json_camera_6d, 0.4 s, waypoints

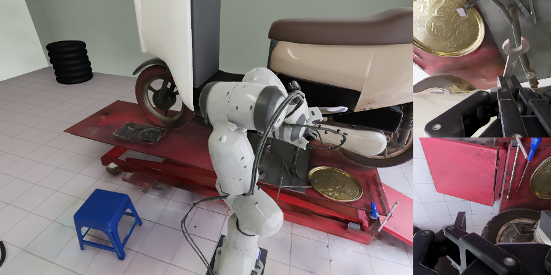R 918 111 757, 17 49 86, -93 -21 30, 89. L 466 10 1117, 45 45 77, -69 -38 62, 8. Camera 900, 0 -84 -54
{"right": {"position": [0.918, 0.111, 0.757], "rotation": [-0.331, 0.848, -0.415, -0.929, -0.214, 0.302], "gripper": 0.089}, "left": {"position": [0.466, 0.010, 1.117], "rotation": [-0.575, 0.806, -0.137, -0.685, -0.384, 0.619], "gripper": 0.008}}

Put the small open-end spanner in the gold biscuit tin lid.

{"right": {"position": [0.918, 0.111, 0.757], "rotation": [-0.331, 0.848, -0.415, -0.929, -0.214, 0.302], "gripper": 0.089}, "left": {"position": [0.522, 0.065, 1.139], "rotation": [-0.591, 0.786, -0.184, -0.700, -0.385, 0.601], "gripper": 0.000}}
